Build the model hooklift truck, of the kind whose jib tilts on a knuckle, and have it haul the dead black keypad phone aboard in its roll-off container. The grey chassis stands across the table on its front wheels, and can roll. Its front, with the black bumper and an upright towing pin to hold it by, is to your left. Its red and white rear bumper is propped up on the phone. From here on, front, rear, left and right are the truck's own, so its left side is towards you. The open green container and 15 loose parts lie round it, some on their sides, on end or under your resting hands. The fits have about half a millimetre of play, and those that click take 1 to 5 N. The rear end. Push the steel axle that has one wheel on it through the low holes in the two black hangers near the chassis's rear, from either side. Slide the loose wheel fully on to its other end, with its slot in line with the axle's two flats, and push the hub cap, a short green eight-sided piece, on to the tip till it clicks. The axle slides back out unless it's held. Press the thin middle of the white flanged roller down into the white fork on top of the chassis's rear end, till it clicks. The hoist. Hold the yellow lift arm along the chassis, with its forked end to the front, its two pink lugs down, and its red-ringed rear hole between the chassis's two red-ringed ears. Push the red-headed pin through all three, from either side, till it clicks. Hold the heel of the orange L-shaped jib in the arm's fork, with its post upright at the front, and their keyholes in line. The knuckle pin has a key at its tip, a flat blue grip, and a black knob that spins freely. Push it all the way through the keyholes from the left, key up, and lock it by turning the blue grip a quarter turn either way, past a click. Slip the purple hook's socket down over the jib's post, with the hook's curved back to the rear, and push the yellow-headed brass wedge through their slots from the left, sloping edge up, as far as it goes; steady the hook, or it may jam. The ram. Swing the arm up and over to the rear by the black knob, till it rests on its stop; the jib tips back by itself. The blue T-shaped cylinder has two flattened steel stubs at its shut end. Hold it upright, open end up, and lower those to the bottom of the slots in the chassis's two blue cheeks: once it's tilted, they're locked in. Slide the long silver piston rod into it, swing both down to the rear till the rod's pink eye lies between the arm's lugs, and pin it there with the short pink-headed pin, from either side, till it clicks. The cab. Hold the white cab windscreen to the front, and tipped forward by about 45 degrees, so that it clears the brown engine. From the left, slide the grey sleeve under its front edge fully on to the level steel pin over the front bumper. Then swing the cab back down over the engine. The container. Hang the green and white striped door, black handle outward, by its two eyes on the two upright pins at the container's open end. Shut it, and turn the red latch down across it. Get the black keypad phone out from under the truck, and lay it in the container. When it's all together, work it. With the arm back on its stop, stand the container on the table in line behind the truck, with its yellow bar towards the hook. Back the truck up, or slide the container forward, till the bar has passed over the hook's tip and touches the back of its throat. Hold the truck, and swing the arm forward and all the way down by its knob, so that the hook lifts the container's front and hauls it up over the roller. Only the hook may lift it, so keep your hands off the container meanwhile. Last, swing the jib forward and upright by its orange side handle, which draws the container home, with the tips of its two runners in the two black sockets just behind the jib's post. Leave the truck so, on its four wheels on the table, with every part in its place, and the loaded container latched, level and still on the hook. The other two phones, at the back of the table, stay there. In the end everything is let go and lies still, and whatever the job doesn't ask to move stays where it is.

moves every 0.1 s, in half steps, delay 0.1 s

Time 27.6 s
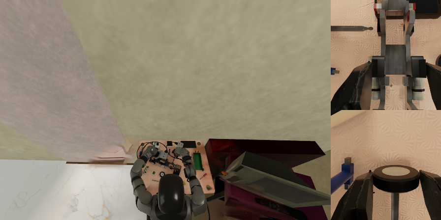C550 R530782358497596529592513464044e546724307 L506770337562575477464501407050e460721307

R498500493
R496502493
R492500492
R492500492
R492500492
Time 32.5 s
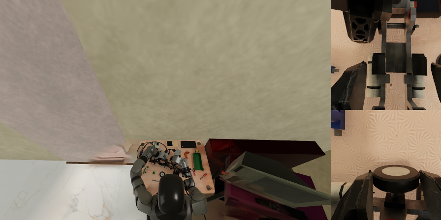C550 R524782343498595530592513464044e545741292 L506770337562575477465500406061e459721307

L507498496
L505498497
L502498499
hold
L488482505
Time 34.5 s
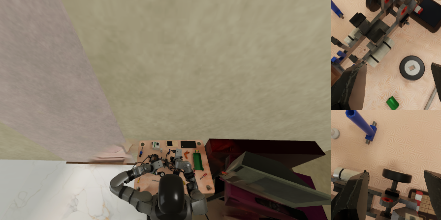C550 R525767344487582556598518496053e552744288 L497763321560573531540506409061e435710285

R489486493513458499500 L497528464508458486500
R491488494513458499500 L496534460506460485500
R493486496513456499500 L496540462509460484500
R495486497511456497500 L495540465510462484500e496550460
R499488498510458494500 L497544466509468484500
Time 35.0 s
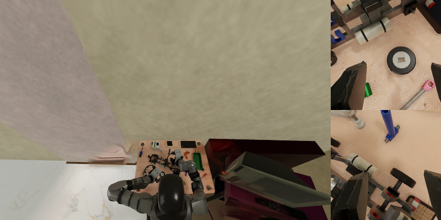C550 R523763343466575556592517534053e562740290 L496773312553565554570501429061e433717277

R497490497508458494500 L492546477512470487500
R501494498505460491500e548456521 L496524491512484493500
R501494498503460488500e548448523 L499514487505496497500
R499498498501462490500 L499502487
R496500499499462489500 L502504486
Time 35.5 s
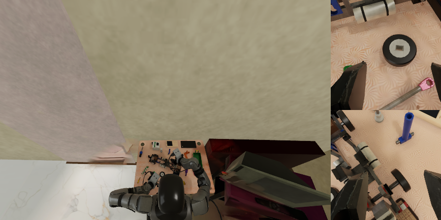C550 R521761342454576546578509562053e569732295 L495777312550559564578502437061e434724273

R503502503500464485500 L502504484
R507500506498466483500 L503504482
R509504505495468480500 L504502486
R509504506493470479500 L505500491
R511508507492472475500 L503500495
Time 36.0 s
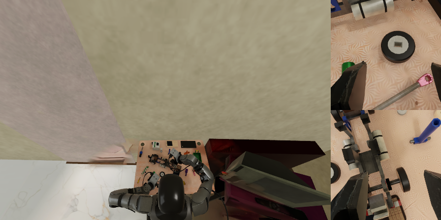C550 R519761341453583529556503583053e570721301 L495777311550559563577502436061e434724272

R512510509493474473500
R514512510489478470500
R510514509487480470500
R510516509486486467500
R512520509487490465500
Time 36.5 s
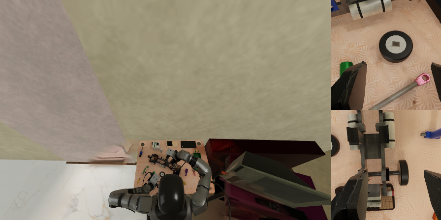C550 R519764340470595510534501594053e560711308 L495778310550560563577502436061e434724272

R513524512487498463500
R517524515487502463500
R519514515493506473500
R520510520496510482500
R512508516499510487500
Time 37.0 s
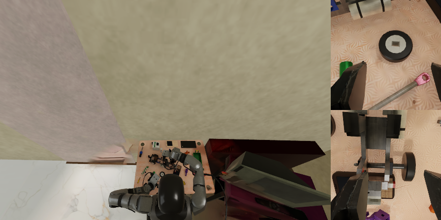C550 R519769339491600499531504595053e548708311 L495778310550560562577502436061e434724272

R506508516499510489500
R508508517501510488500
R510508517501510488500
R510504517503508490500
R509498519503508495500
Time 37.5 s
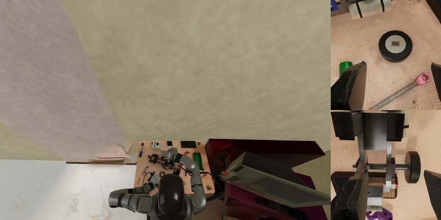C550 R519772339499600496534504594053e542709311 L495778310550560562577502436061e434724272

R510494517504506499500
R508494517504506499500
R507492514504504501500
R507492514504504499500
R503494511
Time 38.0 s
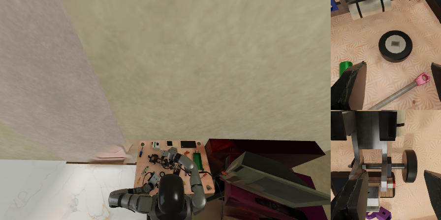C550 R520772340500600497535503594053e541709311 L495778310550560562577502436061e434724272

R502496509
hold
hold
hold
R500512500 L510510511500498500500
R502524501 L515520521502496501500
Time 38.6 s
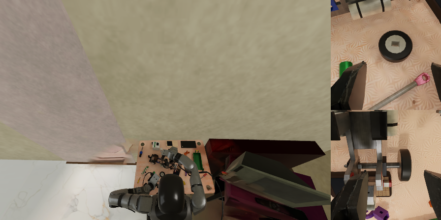C550 R520772341499600498536502593053e541709311 L497778311551559562577501436061e435726273

R504530501 L514526526
R506528502 L506524524501494504500
R506520502 L503516521499496504500
R506518500 L501514519
R505518497 L502512517
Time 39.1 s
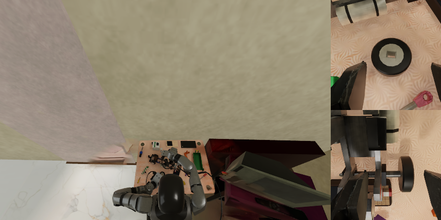C550 R520776341499600498536502593053e540712310 L499782314550559563578502437061e437731274

R505520497 L504510518
R504518499 L504510518
R506518500 L503510519
R507516498 L502506517
R505512497 L496502514
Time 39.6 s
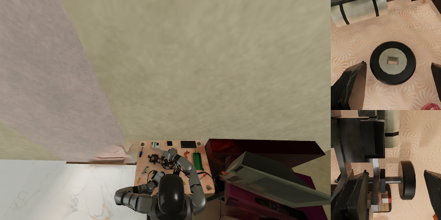C550 R520779341498600498536502593053e539713310 L501785316549560563578502437061e439733276

R505508497 L497500510
R505506497 L497498510
R505506497 L495498509
R505506497 L497498510
R505504497 L496498507
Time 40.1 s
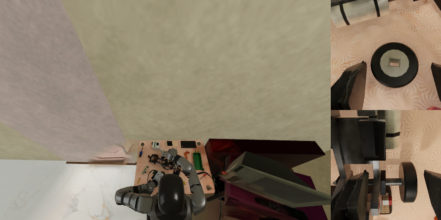C550 R520780341499600498536502593053e539714310 L501785316549560563578502437061e439733276

L498498506
hold
hold
hold
hold
R496500491500500500460 L500500500500500500460
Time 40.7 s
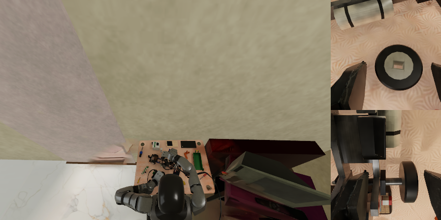C550 R520780341499600498536502593053e539714310 L501784317549560564578502438061e439733276

R492498483500500500460 L500500500500500500460
R492498485499500502461 L501500498500500500460
R495498495501502502477 L500500500500500500460
R497498497499502502478 L502474499502502499460
R496498499499502502477 L502446499505506497460
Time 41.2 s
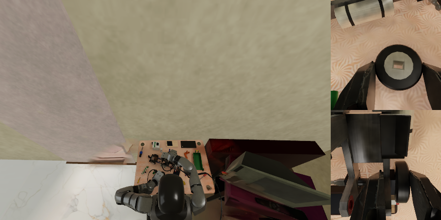C550 R520780339500600499535501594023e540714310 L500782317549559564578503437043e438731276

R496498499 L507448498512518495490
R496498499 L511464497517528490490
R496498499 L513478497523534490490
L509486498525536492490
L508490494524538496490
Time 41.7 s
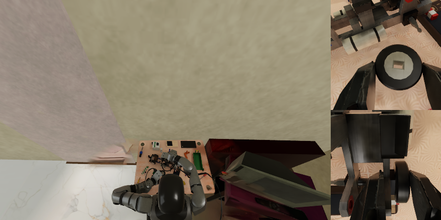C550 R520780339500600499536501593023e540714310 L502776317563549560566507425043e436727276

L508490494526538497490
L508492494525540499490
L507492496525540499490
L507492496525540500490
L505494495525540500490
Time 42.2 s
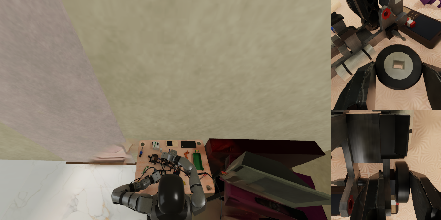C550 R520780339500600499536501593023e540714310 L504774316582537544539521410043e436727277

L505494495526540503490
L503494495526540503490
L503494495526538505490e509512506
L503494497526538505490e510512509
L502494501527536507490
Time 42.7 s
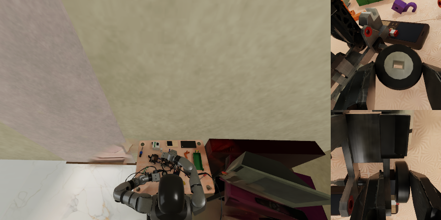C550 R520780339500600499536501593023e540714310 L506773315591532526514536408043e438729280

L499496502528536510490
L500496500528536512490
L502496501528534512490
L502498501528534512490
L502498501527534514490
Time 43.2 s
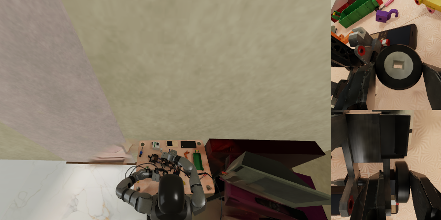C550 R520780339500600499536501593023e540714310 L507772314593536507485555417043e440729284

L500500500527532514490
L500500500529530516490
L502500501529530516490
L501498504531530517490
L503496503531528517490
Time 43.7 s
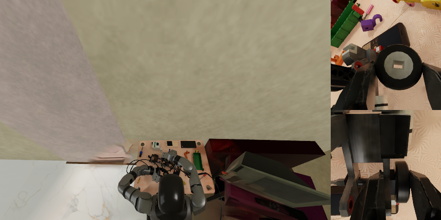C550 R520780339500600499536501593023e540714310 L508772314588546493460567437043e442728289

L501498504532526519490
L503498503532526519490
L502498507534524521490
L502500507534522521490
L504498507534522520490
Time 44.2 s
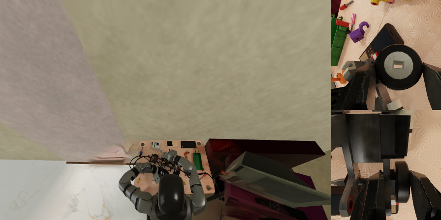C550 R520780339499600499536501593023e540714310 L508772313577563487437570467043e443726292

L504498509536520520490
L504498509537518523490
L506498510537516523490
L505498512538514521490e502504499
L505498514540514521490e502508499
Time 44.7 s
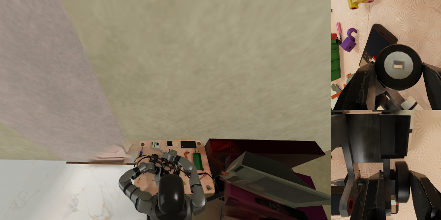C550 R520780339499600499536501593023e540714310 L509773313563577495423563495043e443725293

L507496514542512522490
L507496514542510522490
L505496512540510519490
L505498512542508520490
L506502508542508520490
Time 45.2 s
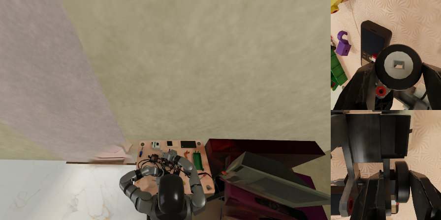C550 R520780339499600499536501593023e540714310 L510774314550585514414548520043e445727293

L507504506542506520490
L504502509542504520490
L504502509542502520490
L504502509543500518490
L504506507543500516490
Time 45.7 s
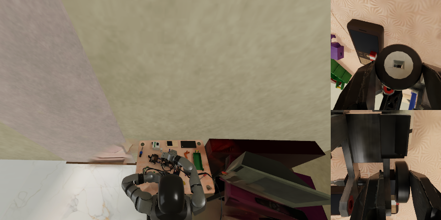C550 R520780339499600499536501593023e540714310 L511775314539584538410526533043e448732292

L506508510543500516490
L507512514528500510490
L506512516515500504490
L502516515505498503490
L507516512
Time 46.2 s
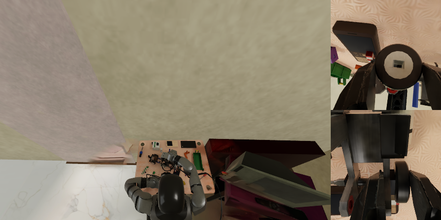C550 R520780339499600499536501593023e540714310 L513778316534579550408516537043e451737291

L506516510
L505514512
L505512512504500501490
L504508507
L502502507
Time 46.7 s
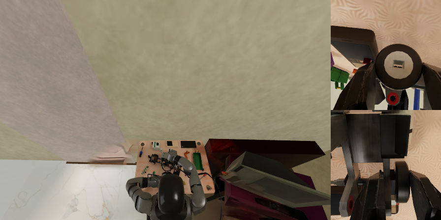C550 R520780339499600499536501593023e540714310 L514780318533579551408515536043e452738291

hold
hold
hold
hold
hold
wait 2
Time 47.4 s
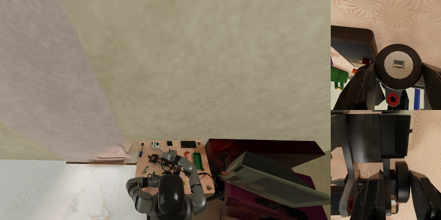C550 R520780339499600499536501593023e540714310 L514780318533579551408515537043e453738291

hold
L503500505
L506500510501500502490
L505500512
L503502511499500504490
L505500514499500504490
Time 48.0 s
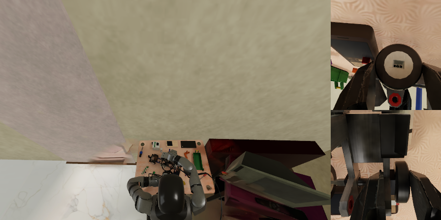C550 R520780339499600499536501593023e540714310 L515780321532579553408513537043e454738293

L507500514
L505498514
L503498513
L502498515
L504496518
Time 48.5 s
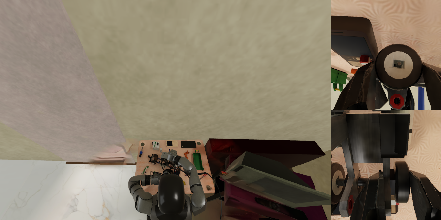C550 R520780340499600500536501593023e540714310 L516781323531580552408511538043e456738294

L502496515
R500502494 L501496511
R496502493 L500494508
R496502493 L500494508
R498502493 L500494508
R497502495 L500494508
R497502495 L500494508
R497502495 L499494510
R497500495 L499494510499498496490
R497500495 L501496511499498489490
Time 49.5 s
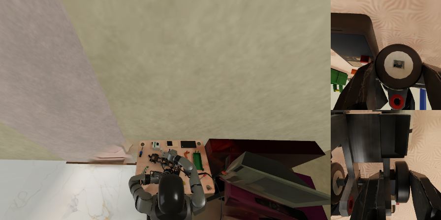C550 R520780340500600500536500593023e541714310 L516781323532580551409512538043e456737295

R495502495 L501496511498498485490
R495502497 L501496513496496482490
R495500497 L499496512496496482490
R495500497 L499496512496496482490
R495500497 L499496512498496485490
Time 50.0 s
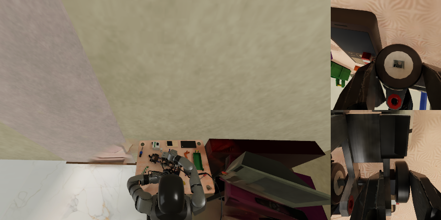C550 R521780340500600500537500593023e541714310 L517781323542577547411525538043e453737293

R493500496 L499496510498496485490
R492500498 L500496508499496489490
R494500500 L498498506
L498498506
L499498504
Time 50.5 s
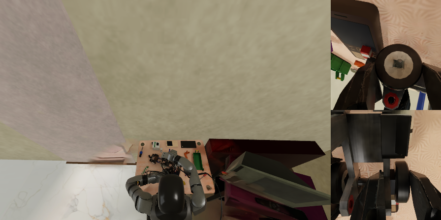C550 R520780339500600499537501593023e540714310 L517781324545575547412530536043e452737292

L499498504
hold
hold
hold
hold
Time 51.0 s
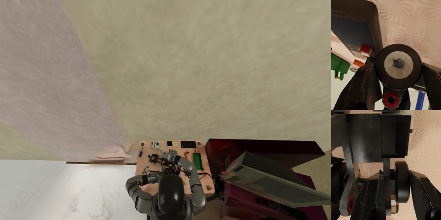C550 R520780339500600499536501593023e540714310 L517781325545575548412530536043e452737292

hold
L501498502501500502490
L501498504503500505490
L501498504504500507490
L502498507504500507490
L502498507505500505490
L503498505
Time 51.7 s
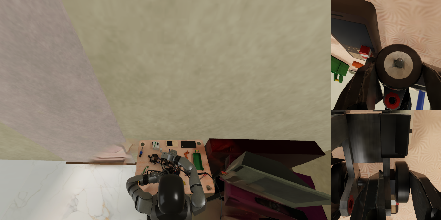C550 R520780339499600499536501593023e540714310 L517781325542577548411526537043e453737293

L503498505
L501498504
L501496504
L503496505
L503498505
L501498504
L501498504
L501498504
hold
L501500502
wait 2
L501500502500500500515
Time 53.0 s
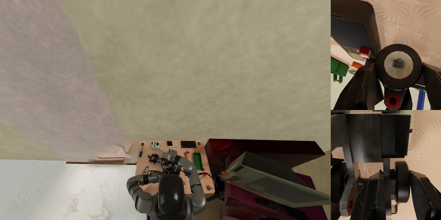C550 R520780339499600499536501593023e540714310 L517781325542577549411525537043e453737293

L501500502500500500515
L501500502500500500512
L499502498
L499502498
L499502498
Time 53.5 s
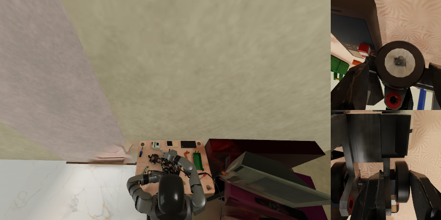C550 R520780339500600499536501593023e540714310 L517780325542576550411525537057e451736292

L499502498
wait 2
L490486489
L483472479
L463468469499504504488
L446472469498506508488
L455480473498506508493
L455488475497508510500
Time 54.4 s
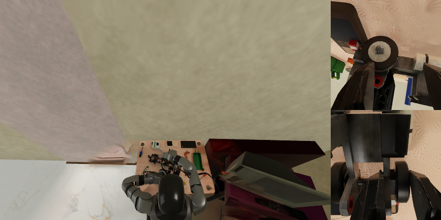C550 R520780339499600499536501593023e540714310 L507776322538578549410519538045e445731290

L444496477496508514500
L435500478498508516500
L438500475496510514500
L440500478496510514500
L445498483498508514500
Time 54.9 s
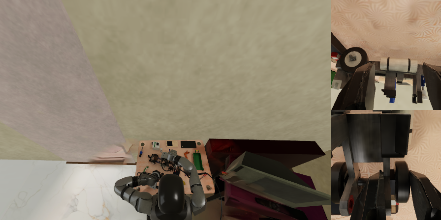C550 R520780339499600499536501593023e540714310 L492775318530584546410509543045e437722285

L460498487499508510500
L468500489500506508500
L472502490498506506500
L473502491498504506500
L477502494498504506500
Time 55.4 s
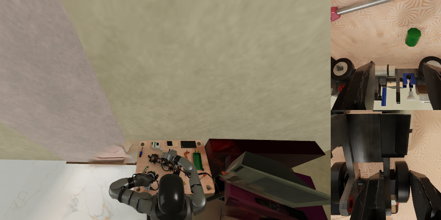C550 R520780339499600499536501593023e540714310 L484775316526586544411503546045e434715281

L481502495
L483502495501502504500
L481502495501502504500
L483500495501502504500
L485500496
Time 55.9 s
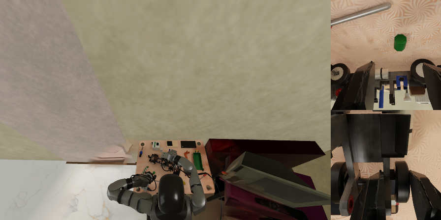C550 R520780339499600499536501593023e540714310 L480775315524586544412500548045e433712279

L493502496
L497502497
L496502499
L496502499
L496502499
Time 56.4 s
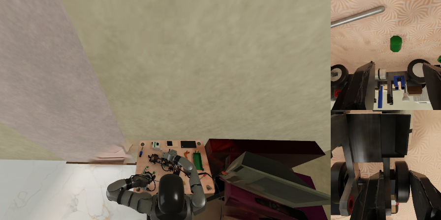C550 R520780339499600499536501593023e540714310 L480775314524587544413500549045e433711279

L496502499
hold
hold
hold
hold
L504518507498500501485
